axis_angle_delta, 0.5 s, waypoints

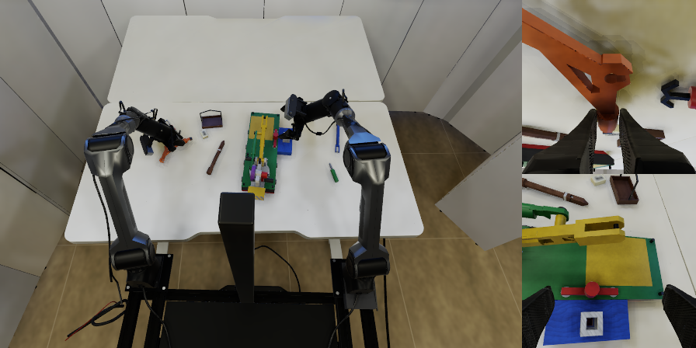R 501 -90 123, 20 67 -71, 98 -7 21, 99. L 469 291 32, 25 -48 -84, 89 46 1, 18. Camera -198 -17 968, 50 0 -87, 3 -100 2

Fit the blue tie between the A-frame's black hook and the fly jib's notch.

right position: 0.0 0.0 0.0; rotation: 0.75 -0.30 -0.59 0.1; gripper: 9.9
left position: -0.2 0.9 2.8; rotation: 0.62 -0.44 -0.65 32.7; gripper: 0.4
